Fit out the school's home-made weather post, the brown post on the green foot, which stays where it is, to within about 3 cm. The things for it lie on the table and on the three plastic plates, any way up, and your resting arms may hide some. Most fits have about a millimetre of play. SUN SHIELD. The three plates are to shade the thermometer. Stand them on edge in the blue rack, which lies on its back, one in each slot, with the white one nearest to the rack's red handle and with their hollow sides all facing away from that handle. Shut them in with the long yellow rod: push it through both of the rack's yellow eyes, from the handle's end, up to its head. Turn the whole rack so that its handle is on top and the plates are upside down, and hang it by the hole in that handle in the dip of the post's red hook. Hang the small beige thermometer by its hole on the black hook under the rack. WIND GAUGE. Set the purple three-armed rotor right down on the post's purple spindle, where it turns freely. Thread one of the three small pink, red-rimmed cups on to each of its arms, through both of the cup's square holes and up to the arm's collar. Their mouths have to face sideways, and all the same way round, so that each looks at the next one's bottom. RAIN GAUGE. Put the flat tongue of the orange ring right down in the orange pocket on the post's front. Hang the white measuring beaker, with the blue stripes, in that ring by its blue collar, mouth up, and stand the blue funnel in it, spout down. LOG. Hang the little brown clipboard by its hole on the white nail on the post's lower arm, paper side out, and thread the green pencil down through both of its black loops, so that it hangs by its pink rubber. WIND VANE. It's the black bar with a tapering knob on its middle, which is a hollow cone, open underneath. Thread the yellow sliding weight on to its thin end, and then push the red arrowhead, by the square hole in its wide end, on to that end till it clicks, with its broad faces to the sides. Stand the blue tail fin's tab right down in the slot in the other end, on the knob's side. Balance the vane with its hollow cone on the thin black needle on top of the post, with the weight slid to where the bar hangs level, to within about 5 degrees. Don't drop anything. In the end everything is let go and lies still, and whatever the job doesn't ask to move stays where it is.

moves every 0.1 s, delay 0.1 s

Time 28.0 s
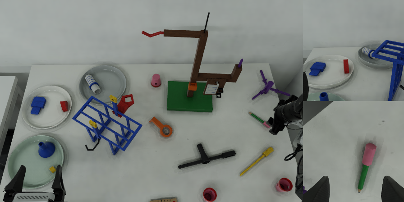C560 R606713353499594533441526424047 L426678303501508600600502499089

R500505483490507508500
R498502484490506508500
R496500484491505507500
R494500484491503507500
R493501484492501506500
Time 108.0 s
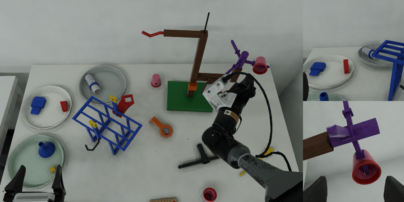C560 R569667361551509586535407490052 L426678303501508600600502499089

R472507491502498507500
R467507494502497511500
R465507495503496513500
R460508500503495516500
R458510503502494519500
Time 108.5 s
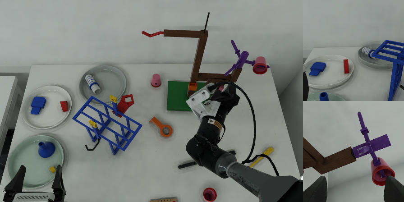C560 R555669357545513588547413489052 L426678303501508600600502499089

R469509505501495515500
R468511508500494516500
R464513511499492518500
R457515515499490522500
R455516516498490523500
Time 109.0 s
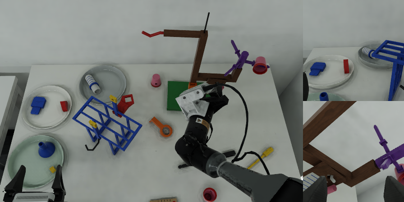C560 R544671358537520591567427488052 L426678303501508600600502499089

R457516520498489523500
R460514523498489522500
R458515525497488522500
R456515526497487521500
R465511519498489514500
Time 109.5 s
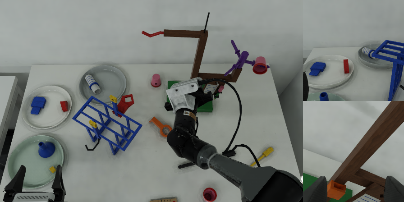C560 R530676366521530593587451496052 L426678303501508600600502499089

R464511519498487512500
R462511521498485512500
R464510520498486512500
R462511521497483510500
R460511522497481508500
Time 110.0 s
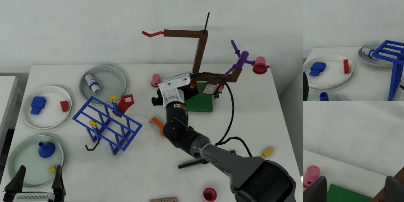C560 R518682373503534594594466509052 L426678303501508600600502499089

R464509520497483507500
R463510520497481505505
R462510521497479504505
R470506516497483503500
R472506517494483504500
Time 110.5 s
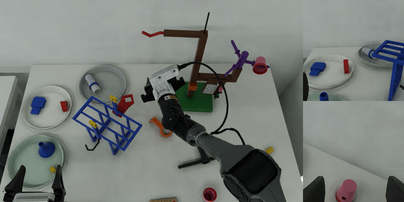C560 R505688382479537591591473532056 L426678303501508600600502499089

R473505520492483506500
R478504522488487511500
R486504519484492513500
R495502517482497512500
R500499516482501511500
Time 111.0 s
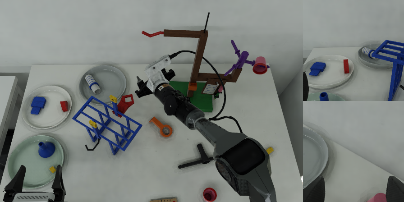C560 R496696390460547579585487551056 L426678303501508600600502499089

R506498515483505507500
R511498515484509502500
R511499512488513495500
R510500508492514491500
R511503505495518491500
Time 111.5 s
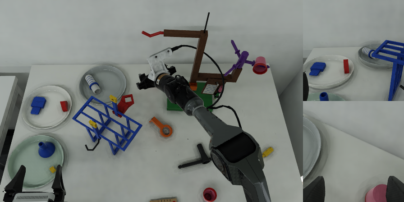C560 R499703396466563570589497546056 L426678303501508600600502499089

R513505503497520492500
R513507501497523497500
R513507499498523501500
R513501499499519503500
R512498498499515504500
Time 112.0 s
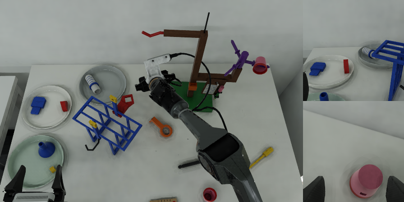C560 R502712396490570571597490523056 L426678303501508600600502499089

R510495497499512503500
R509495496499511503500
R509496495499510502500
R509497495499509502500
R510497496498509501500
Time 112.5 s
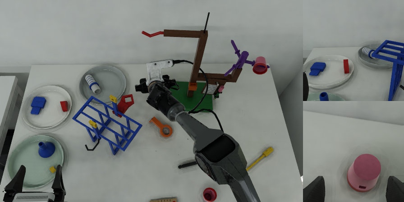C560 R503715395495570571599495511056 L426678303501508600600502499089

R510495497498507500500
R509493496499509502500
R506490496500511506500
R506489496500510505500
R507488497500507502500
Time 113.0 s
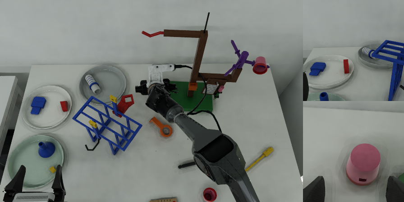C560 R504718394497571570600500504056 L426678303501508600600502499089

R508487498500505500500
R508486498500504499500
R508487498500504498500
R508486499501504498500
R507487499501503499500
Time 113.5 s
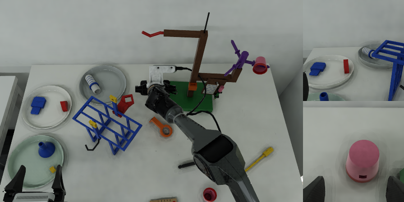C560 R504719393499572570600501500056 L426678303501508600600502499089

R504487500
R502491500
R502497500
hold
hold
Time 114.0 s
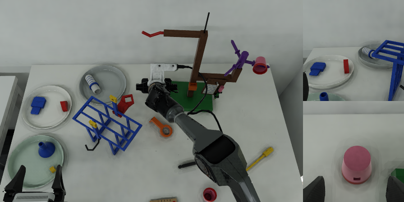C560 R505715393500571571600501498056 L426678303501508600600502499089

hold
R502503512501500501500
R504505521503500502500
R504506521503500502500
R506512519501500501500
R503514516
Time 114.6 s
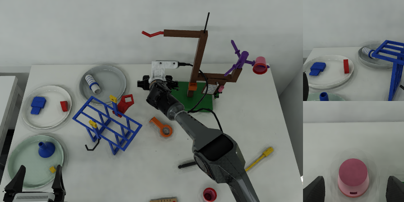C560 R507716398501569572600501498056 L426678303501508600600502499089

R501513514500500500500
R501510511
R500509509
R500508507
R499508507
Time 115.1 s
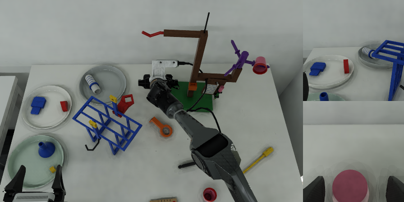C560 R507720402501569572600500498056 L426678303501508600600502499089

R499508507
R499507504499499501500
R499506501
R499504501
R499503501
